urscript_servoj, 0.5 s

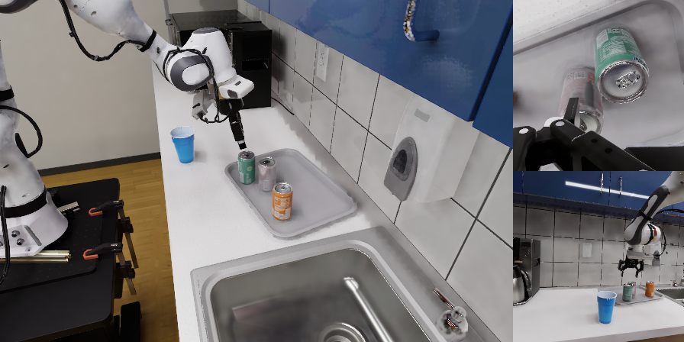R joints 4 12 1 -124 -6 151 18, 618 46 160, 24 -3 -97, 18 98 1, 87. Camera 392 -842 676, 24 79 -57, 95 -30 -1
servoj([0.0686, 0.2169, 0.0144, -2.1723, -0.1017, 2.6274, 0.3086])
rq_move(0)

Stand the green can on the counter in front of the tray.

servoj([0.0798, 0.2730, 0.0011, -2.1180, -0.1294, 2.6363, 0.3384])
